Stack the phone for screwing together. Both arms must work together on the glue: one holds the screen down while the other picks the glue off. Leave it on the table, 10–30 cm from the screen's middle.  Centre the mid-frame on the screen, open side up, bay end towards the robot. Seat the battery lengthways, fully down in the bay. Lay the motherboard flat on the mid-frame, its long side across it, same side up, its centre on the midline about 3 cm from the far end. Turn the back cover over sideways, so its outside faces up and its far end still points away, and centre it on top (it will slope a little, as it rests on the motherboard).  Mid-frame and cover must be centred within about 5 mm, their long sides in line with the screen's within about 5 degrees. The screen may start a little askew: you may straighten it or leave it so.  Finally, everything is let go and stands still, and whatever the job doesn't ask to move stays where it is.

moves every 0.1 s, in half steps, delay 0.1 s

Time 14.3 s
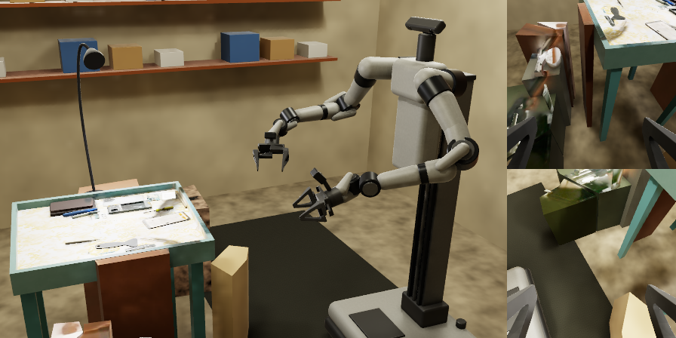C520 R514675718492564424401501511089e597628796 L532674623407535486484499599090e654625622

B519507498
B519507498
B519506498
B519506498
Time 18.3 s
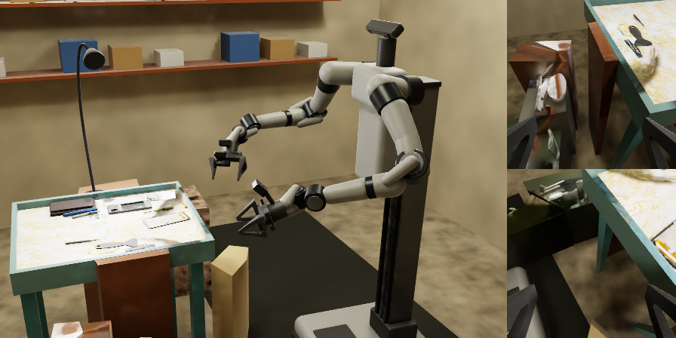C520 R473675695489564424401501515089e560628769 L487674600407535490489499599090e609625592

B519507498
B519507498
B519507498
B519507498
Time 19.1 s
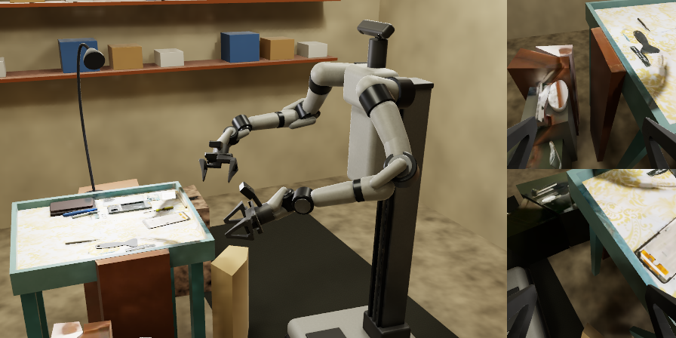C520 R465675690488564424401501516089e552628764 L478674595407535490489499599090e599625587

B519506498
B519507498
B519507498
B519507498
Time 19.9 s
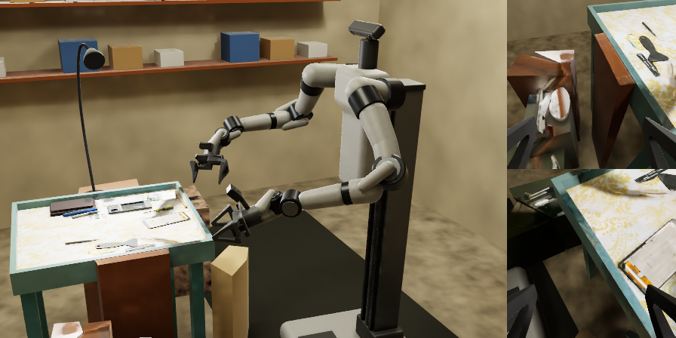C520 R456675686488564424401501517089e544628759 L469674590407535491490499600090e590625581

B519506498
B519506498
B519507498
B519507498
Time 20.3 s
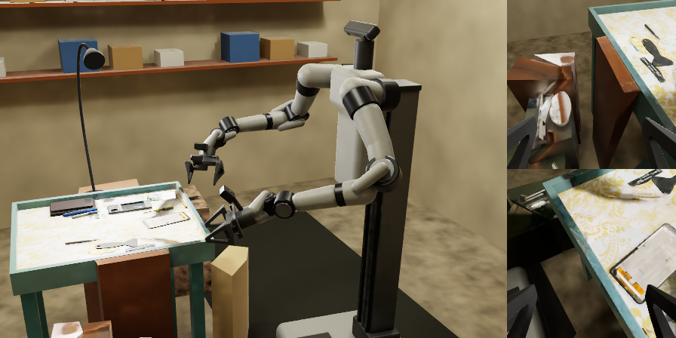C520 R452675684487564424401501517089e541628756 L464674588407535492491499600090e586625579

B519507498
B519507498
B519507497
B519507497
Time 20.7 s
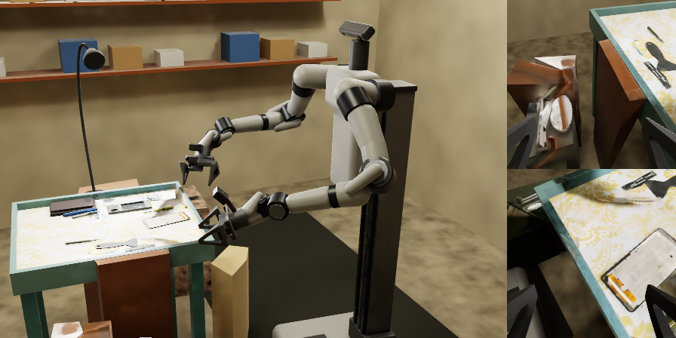C520 R448675682487564424402501518089e537628753 L459674586407535492491499600090e581625576

B519507498
B519506498
B519506498
B519506498
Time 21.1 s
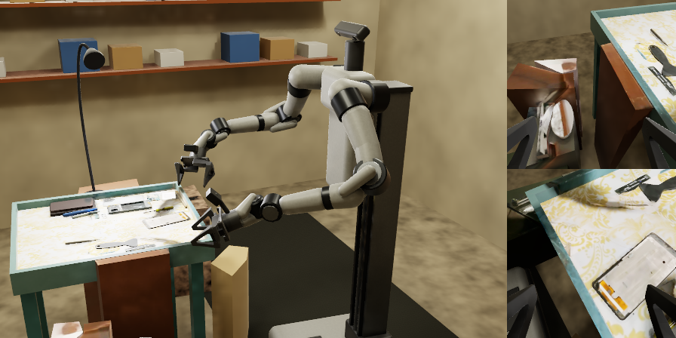C520 R444675680487564424402501518089e533628751 L455674584407535492492499600090e576625573

B518507498
B518507498
B518507498
B514505498
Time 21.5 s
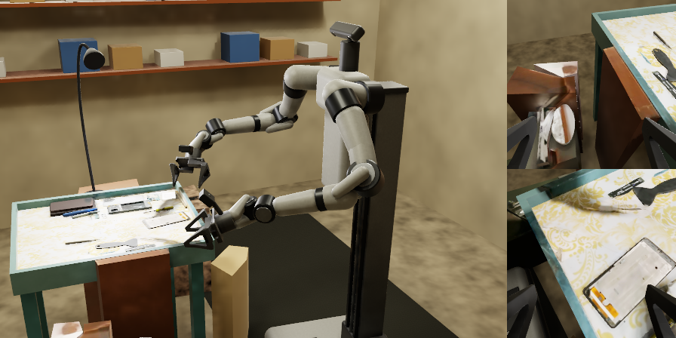C520 R440675678486564424402501518089e529628749 L450674582407535493492499600090e572625571

B510504499
B505502500
hold
hold
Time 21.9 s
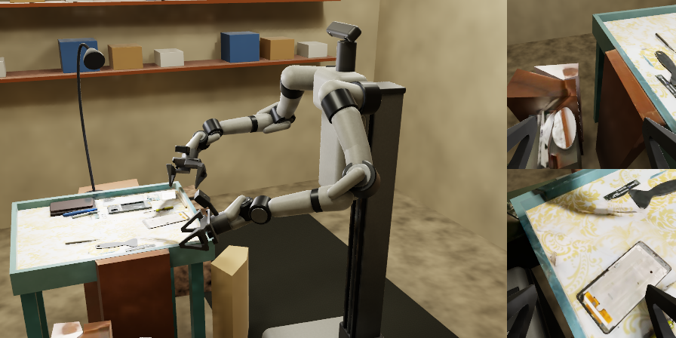C520 R438675677486564424402501519089e527628747 L448674581407535493492499600090e569625569

hold
B506501500
B511501500
B516501499
B519501499
B520500500
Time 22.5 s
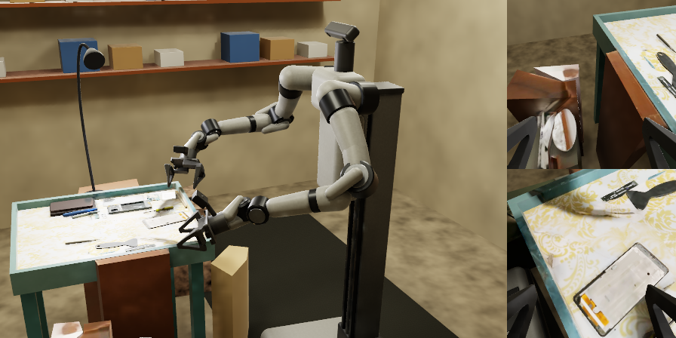C520 R435675676486564424402501519089e525628747 L446674580407535493492499600090e567625569

B520499500
B520499500
B520499500
B520499500
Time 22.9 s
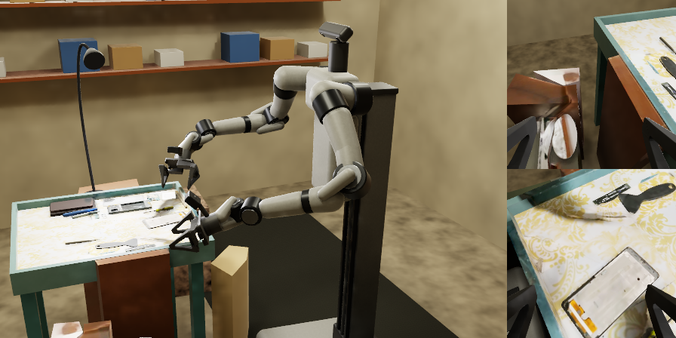C520 R431675675486564424402501519089e520628745 L441674579407535493492499600090e563625567

B520499500
B520499500
B520499500
B520498500
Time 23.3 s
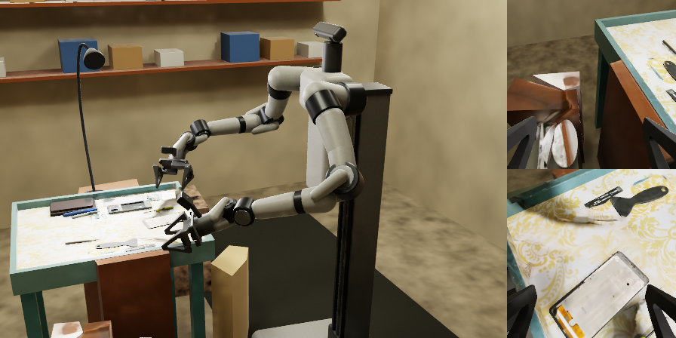C520 R425675673486564424402501519089e515628744 L436674577407535493492499600090e557625566

B520498500
B519498500
B519499499
B519499499
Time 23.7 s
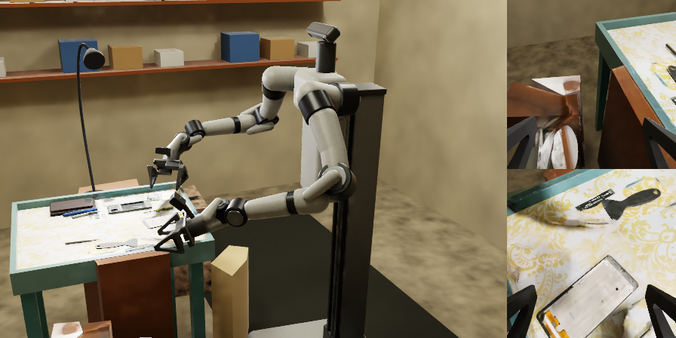C520 R420675672486564424402501519089e510628743 L431674577407535493492499600090e552625565

B520499500
B520499500
B520499500
B520499500
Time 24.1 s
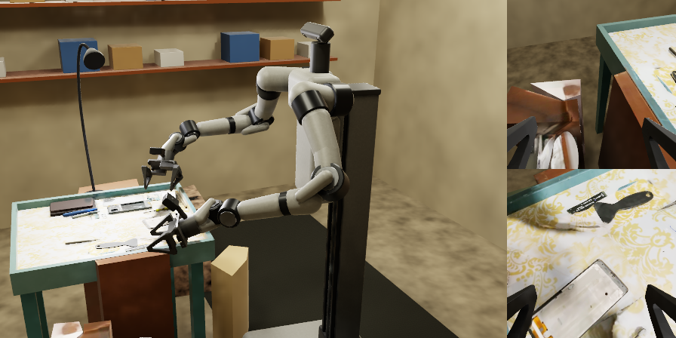C520 R416675671486564424402501519089e505628742 L426674575407535493492499600090e548625564

B520499500
B520499500
B520498500
B520498500
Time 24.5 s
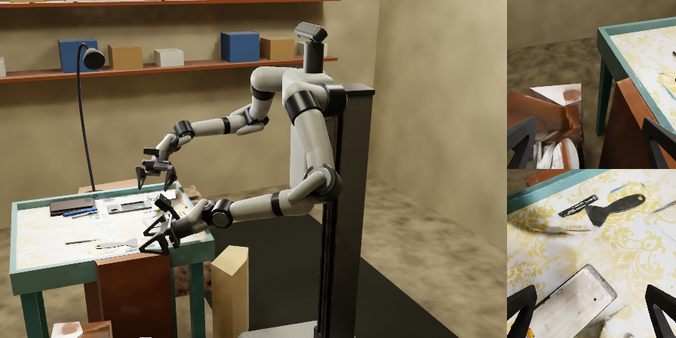C520 R411675670486564424402501519089e500628741 L421674574407535493492499600090e543625563

B520498500
B520499500
B520499500
B520499500
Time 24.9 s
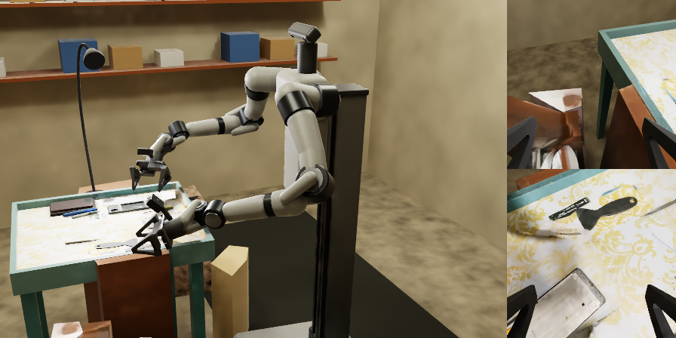C520 R406675669486564424402501519089e496628740 L416674573407535493492499600090e538625562

B520499499
B520499499
B519499500
B519499500
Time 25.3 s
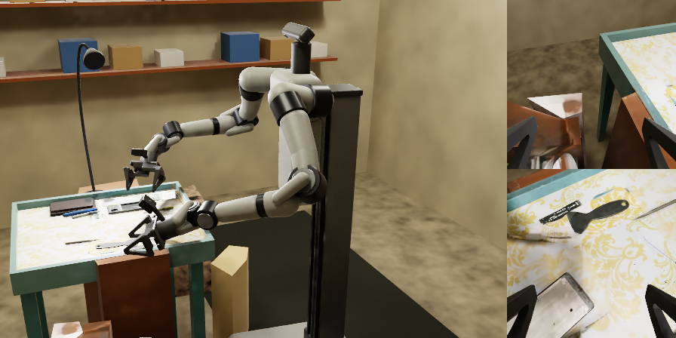C520 R401675668486564424402501519089e491628739 L411674572407535493492499600090e533625561

B519499500
B520499500
B520498500
B520498500
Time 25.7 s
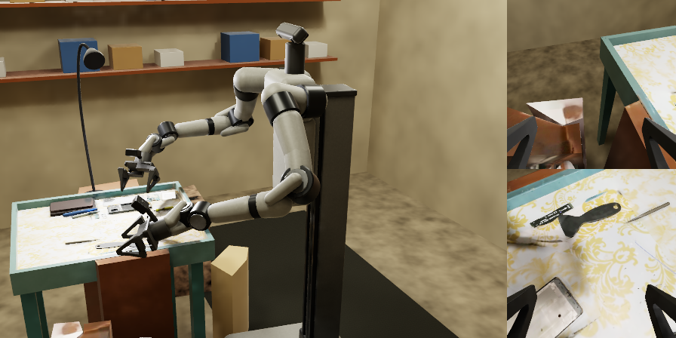C520 R396675667486564424402501519089e486628737 L407674571407535493492499600090e528625559

B520498500
B520499500
B520499500
B520499500
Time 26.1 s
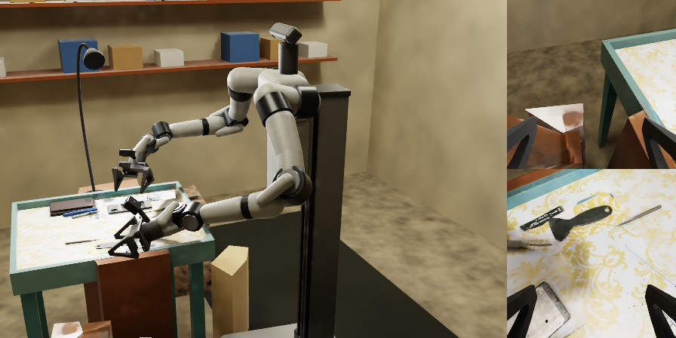C520 R391675666486564424402501519089e481628736 L402674570407535493492499600090e523625558

B515499500
B510499500
B505499500
hold
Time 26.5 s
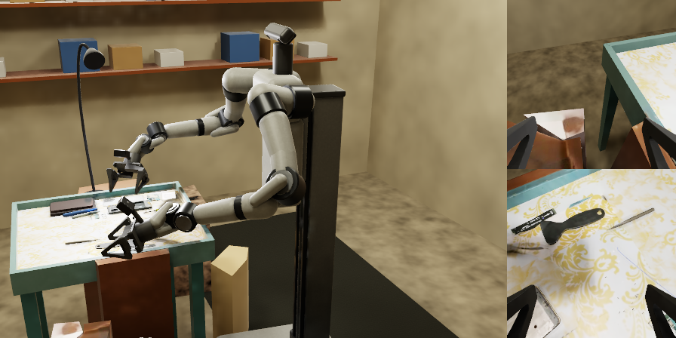C520 R388675665486564424402501519089e478628736 L399674569407535493492499600090e520625558

hold
hold
R505498503501492504492 L500498500500500500481
R511500505502486509492 L500498500500500500481
R520506509503476513495 L500498500500500500491
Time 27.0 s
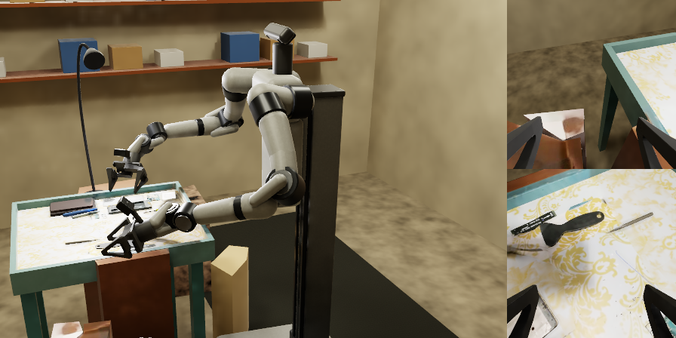C520 R388674664486563424401498516083e478628736 L399674569407535493492499600074e520626558

R529514516502472515500 Le512518511
R530516520504470516500 Le513524514
R530514520504470517500 L502502507
R526508521503470519500 L501502511
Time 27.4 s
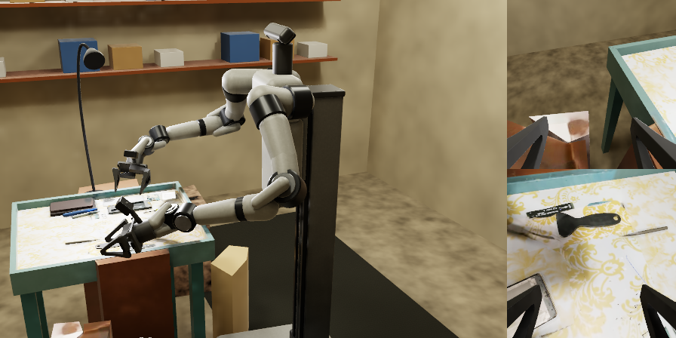C520 R393675665494562422401485496081e479627738 L398674568406534492491500600070e521628559

R528510520504470517500 L498496500
R528512520506470518500 L499494498e514526518
R526510519506468518500 Le517532521
R526510519506468518500 L503502503
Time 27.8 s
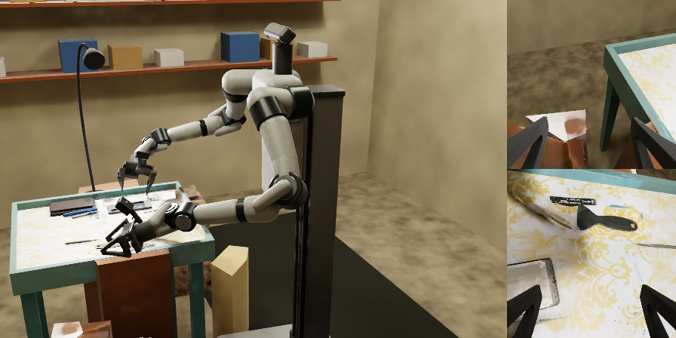C520 R399677668503563423409470472081e480627739 L398673568406534492491500600070e522630560

R524510519504470517500 L503506503
R525506515503470519500 L505498514497506497500
R523506516505468520500 L510500532494512492500e517520515
R521504514504470517500 L517502556491520487500e519520515
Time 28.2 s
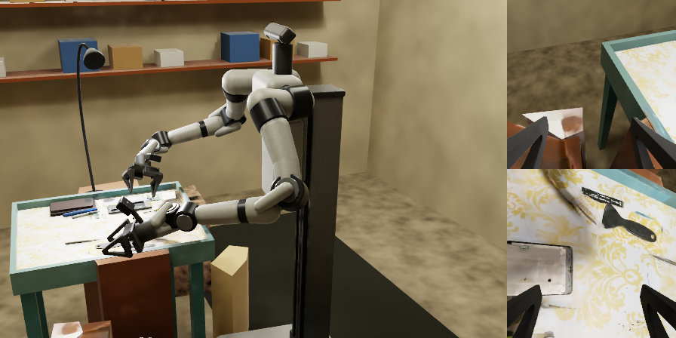C520 R404680671510566425420461455081e480627738 L399675571407536495495501600070e523632561

R517502513504472517500 L523510564491520485500
R515502506503480511500 L518504552495516488500
R517504506503480511500 L516502550493518488500
R518504509503476513500 L516500552489520487500e506510510
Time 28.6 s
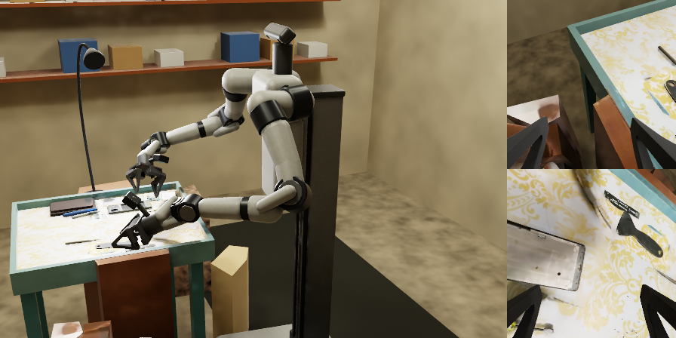C520 R408680673515568428435452441081e478627737 L403678585412546507510505599070e525634563

R516506508503480511500 L510494548490518491500e506518516
R514504508503480511500 L515500555494516490500
R518504509502476515500 L520506559491520485500
R516504510503480513500 L515500553493518488500
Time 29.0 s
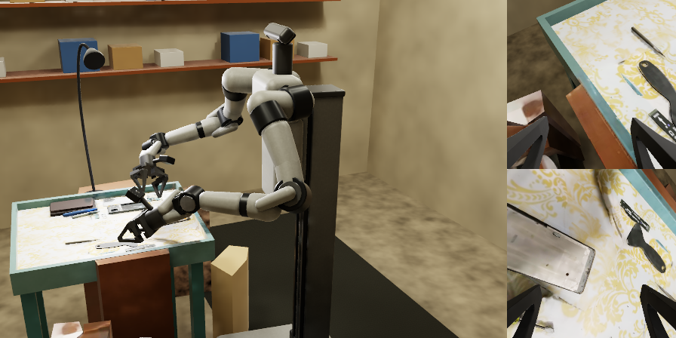C520 R412681675519570432450447432081e477627736 L408680598418555517526508596070e525634564

R514504508503480511500 L507492543492518492500e495510513
R515504512505476514500 L511496552491520487500e489514518
R512502509505480514500 L511494554494516490500
R514504508503480513500 L513498555492518490500
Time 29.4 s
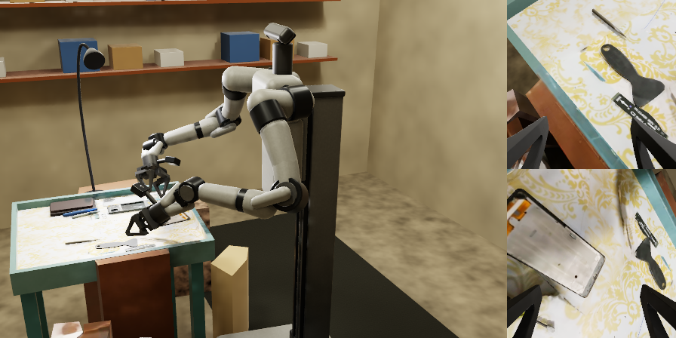C520 R415682677522573435465444425081e476627735 L411681609427563525539510591070e522635565

R518506511502476515500 L513496555491520487500
R512502511503480513500 L508492548492516490500
R510500511503480513500 L504494547492516492500e477506517
R511500513504478517500 L509498554491518487500e470504519
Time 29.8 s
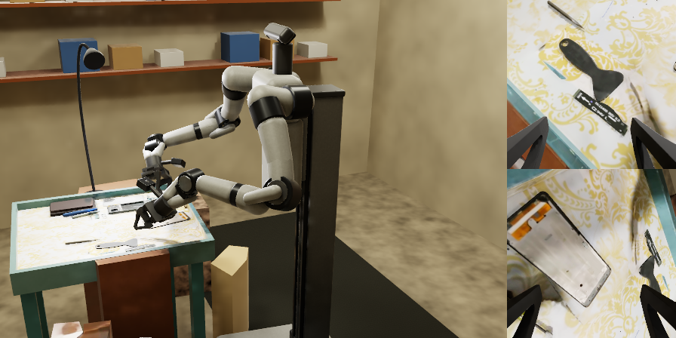C520 R419684677525575439480442421081e475627734 L414682619435570530551511585070e517634566

R509502513505482514500 L509496552495516488500
R512502509503480513500 L506494549494516490500
R516506510502476515500 L510502550491518487500
R512506509503480513500 L508502548492516490500
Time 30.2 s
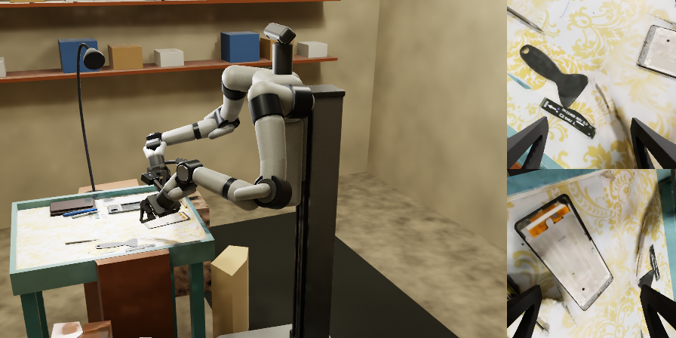C520 R422686680527579444500442418081e474627734 L419684633449578535565509575070e510633569

R511494507502480515500 L502494548494516490500
R514494510502476517500 L505500551491518487500
R516498510501480513500 L504498549492514490500
R518502511501480511500 L505494553494514490500
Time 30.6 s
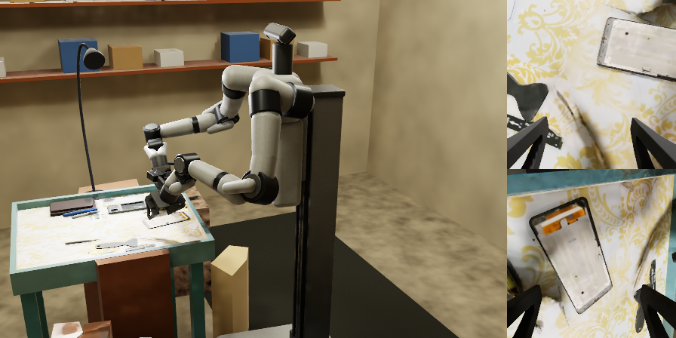C520 R423685681525582449517444419081e475624736 L423685645460584538576506565070e501632573

R525504508501476513500 L508500556491518487500
R523504508501480511500 L505498551492516490500
R519508507502482509500 L497496545496512493500
R514510510502484509500e509488515 L497504536496510493500
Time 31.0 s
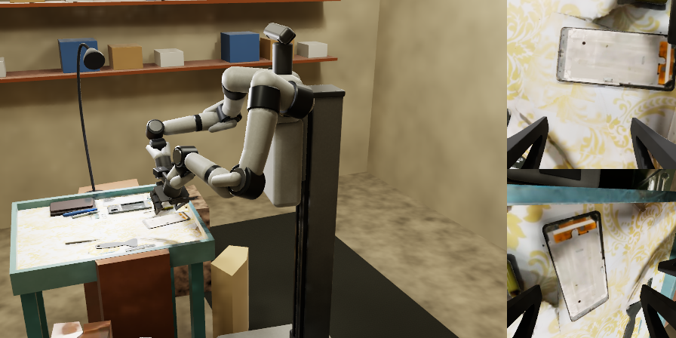C520 R427687683525585453534447422081e476624739 L426687655472588538583503555070e494630579

R513510505500486508500 L500508531494510492500
R511508505500488506500 L501502529497508495500
R502502507500492506500e491458518 L494496517499504498500
R504506501e488460513 L492502508
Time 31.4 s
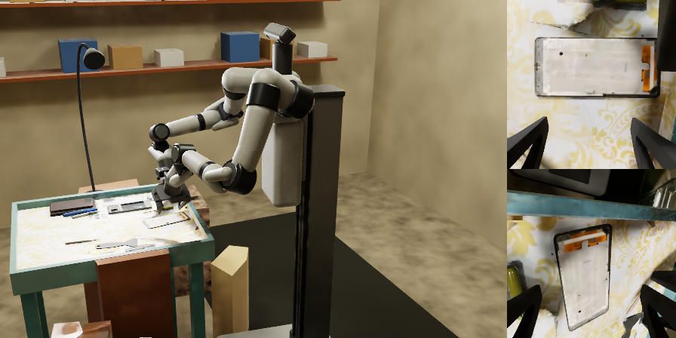C520 R430690683525586455541449425081e477622741 L428690660478590537587501549070e489629582

R495504505 L489506501
R491506504 L492508500
R500512502e487478501 L491508502
R500512502e485472500 L493508504
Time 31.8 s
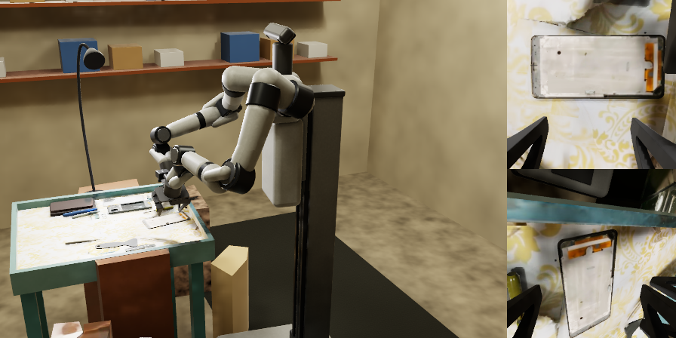C520 R430692683525586456543449425081e476618742 L427692660479591536587501549070e489628583

R495506505 L495508505e496498507
R488500505 L495504505e494498507
L491496502
Re496488501 L485490502
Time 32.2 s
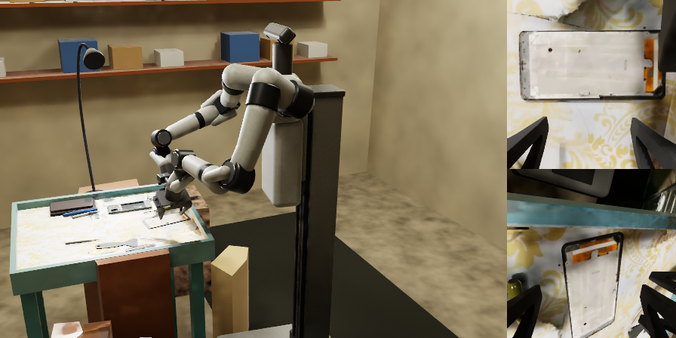C520 R430694684525586456543449425081e474615742 L428695661480591536588500548070e488629583

Re496488501 L487490503
R496494499 L487490501
R496494501 L487490501
R498494501 L487490501
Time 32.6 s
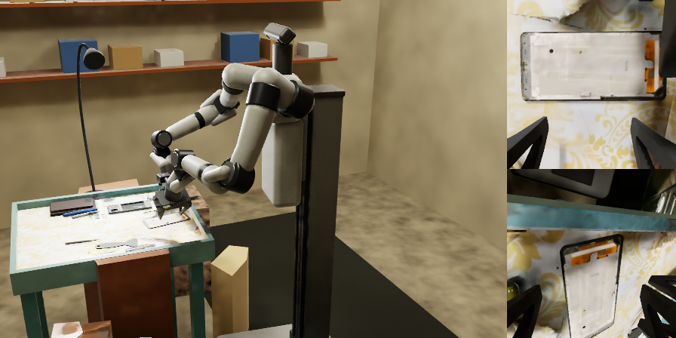C520 R430695683525586456543449425081e474615742 L428695661480591536588500548070e488628584

R498496500 L491492502
L498494501
hold
hold
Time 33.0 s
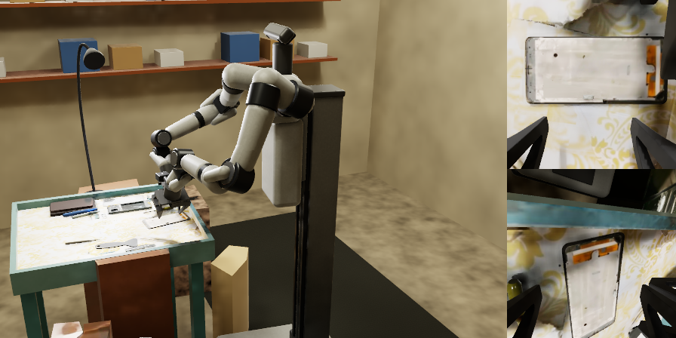C520 R430694684525586456543449425081e474614742 L427694661479591537587500549070e488629584

hold
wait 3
R506514491502498500460 L492510508498500500460
R508528484502498500460 L483520516499500498460
R508526486502498500460 L487518517500500498475
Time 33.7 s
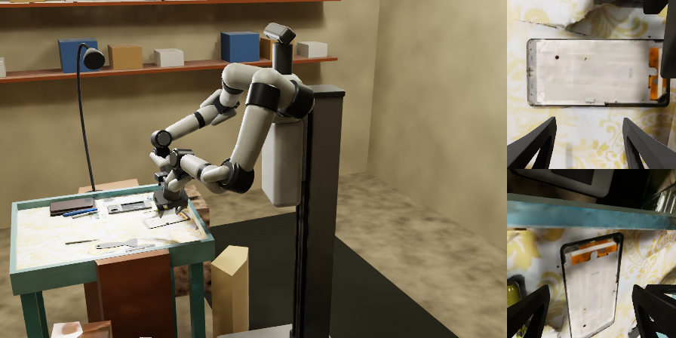C520 R431696682525586456543449426047e473615741 L425696662479591535587501550035e487629586

R504524493502498500460e492498492 L491514518502500500495
R502524499501498502469e491494494 L492516516
R500520498501498502485 L492518514
R495506497 L495512511
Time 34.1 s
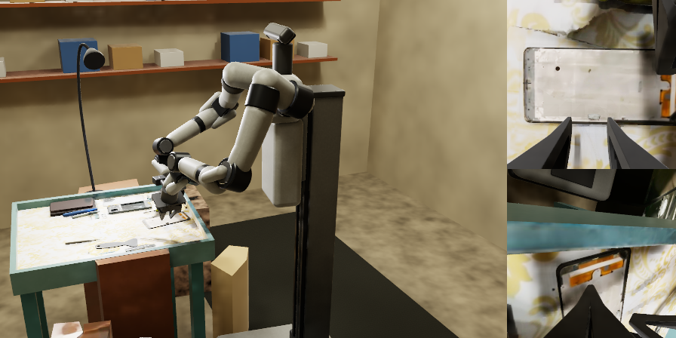C520 R432701681526586456543449425000e473616739 L423699664479591535586501550030e486630589

R499506498 L500510508
R500506498 L503512505
R502508499e491490496 L503516503
R502504499e490486498 L501510502
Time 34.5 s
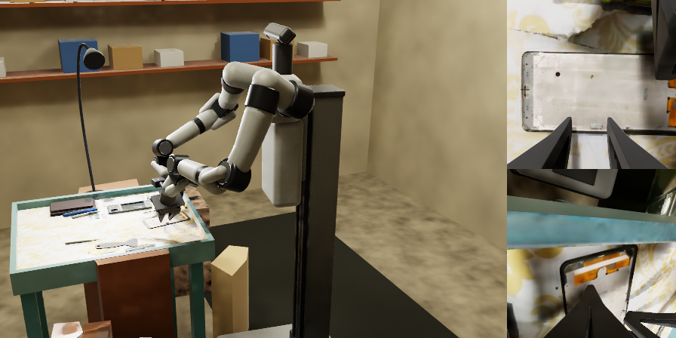C520 R431703681525587457544450425000e472617739 L422701665478591535586501551030e486631591

R498502501 L501506504
R500504502 L501504504
R503506503 L503506503
R504508501 L503506503
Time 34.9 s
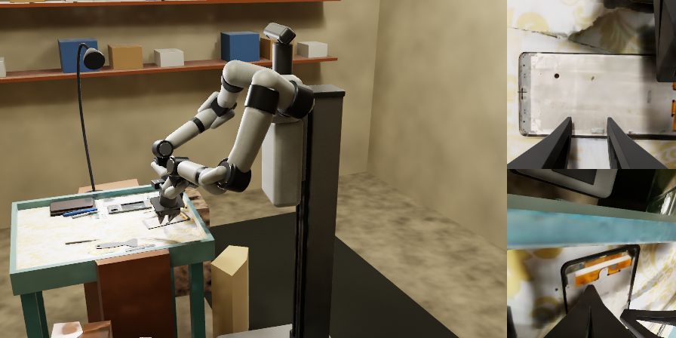C520 R431703681525586456544449426000e471616738 L422703665478591536586501551030e486631591

R504508501 L503504503
R502506500 L503504503
R501506502 L504504501
R501506502 L504504501
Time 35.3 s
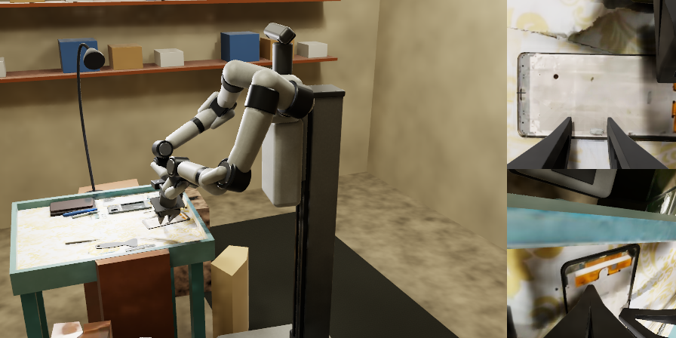C520 R431703681525586456544449426000e471616738 L422703665478591536586501551030e486631591

R501506502 L504504501
R500504502 L504502499
R500504500 L504502499
R500504500 L504502499
R500504500 L504502501
R500504502 L504502501
L504502501
L504502501
L504502499
L504502499
L504502499
R502504500 L508496500
L510490501
L512492501
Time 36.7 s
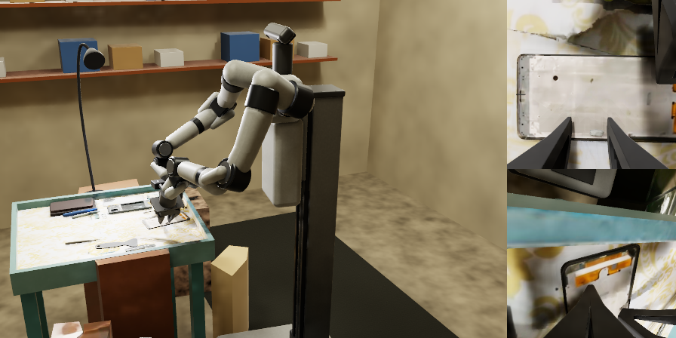C520 R431703681525586456544449426000e471616738 L422703666478591536587501550030e486631591

L511500499
R500504502 L505500497
L504502499
L505504497
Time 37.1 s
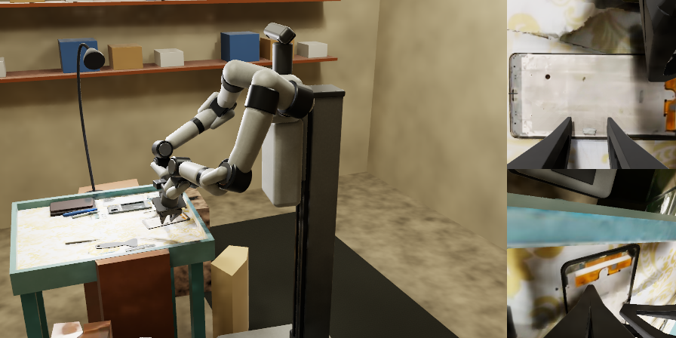C520 R431703681525586456544449426000e471616738 L423703666478591537587501550030e486631591

R502504500 L504504499
R500504500 L504504499
L504504499
R501504502 L506504500
R500504502 L504504499
L506504500
R500504500 L504504499
R502504500 L504504499
R502504500 L504504499
L504504499
L504504499
R502504500 L504504499
L504504499
R500504502 L504504499
L504504499500498498477
L504504499500500498477
R502504500 L503504495499498498488
R504504501 L505504495
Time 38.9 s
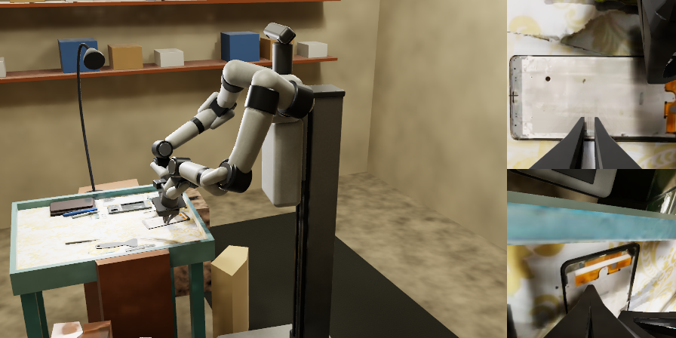C520 R431703680525586456544449426000e471616738 L423703666478590537587501550008e486631591

R503504503 L505504497
R502504500 L505502497
R502504500 L505494497
R501502502 L505486497
R501502502 L505480497
R503504503 L502474499
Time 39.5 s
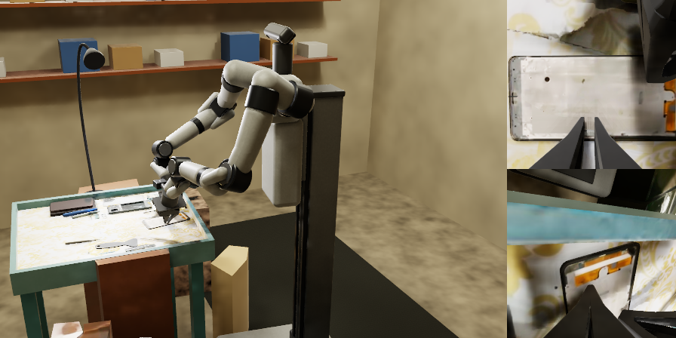C520 R431703680525586455544449426000e471616738 L424703666479591536586500550008e486631591

R503504505 L496468501
R502504507e494486500 L495466503
R502504507e494486500 L493472502
R500502506 L490480499
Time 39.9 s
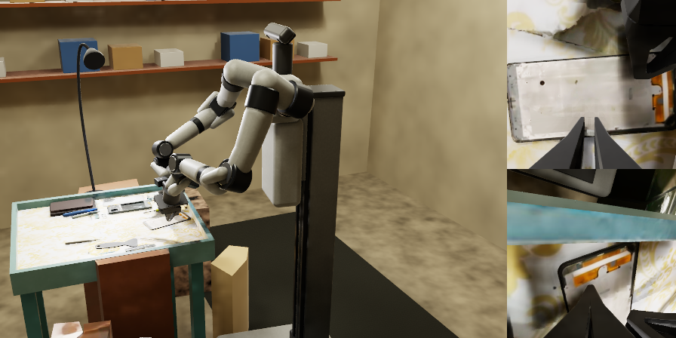C520 R431703680525586455545449426000e471615738 L426700666481591536587499550008e486631590

R502490507 L490484499
R502482507 L490484499
R503476505 L489484501
R500476502 L491484502
